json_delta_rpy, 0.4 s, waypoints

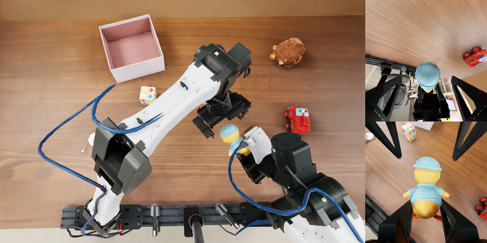R 175 -150 145, 50 37 -79, 61 -79 2, 49. L 239 -97 175, -31 -31 -90, 56 -82 9, 92. Camera 62 29 780, 30 -1 -95, -2 -100 0

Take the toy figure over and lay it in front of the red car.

{"right": {"position": {"x": -4.4, "y": -64.6, "z": -20.6}, "rotation": {"roll": -1.8, "pitch": 10.2, "yaw": -37.2}, "grip": 0.34}, "left": {"position": {"x": 43.0, "y": 24.6, "z": 17.1}, "rotation": {"roll": -0.5, "pitch": -0.2, "yaw": -0.8}, "grip": 1.00}}
